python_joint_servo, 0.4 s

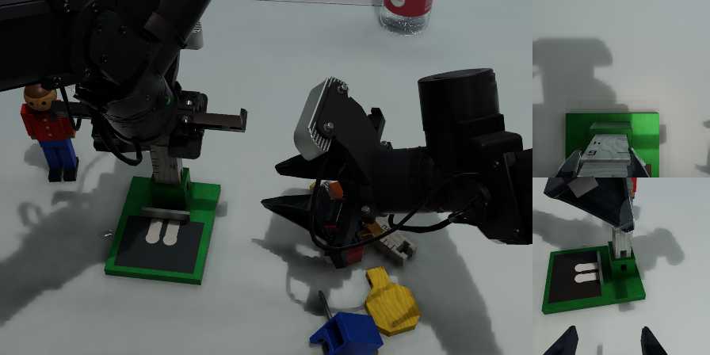R joints 21 116 64 15 -49 -32, 402 -13 80, 21 89 -40, 97 -23 0, 40. L joints -29 114 90 -40 -12 -23, 437 105 94, 43 -3 -90, -5 -100 1, 26. Camera -31 -29 623, 63 5 -77, 7 -100 0
right.servo_j([0.374, 2.020, 1.110, 0.258, -0.847, -0.564])
right.gripper.move(0.040)
left.servo_j([-0.501, 1.996, 1.577, -0.706, -0.206, -0.400])
left.gripper.move(0.026)

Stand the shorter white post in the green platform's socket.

right.gripper.move(0.041)
left.servo_j([-0.510, 1.990, 1.524, -0.640, -0.224, -0.401])
left.gripper.move(0.000)
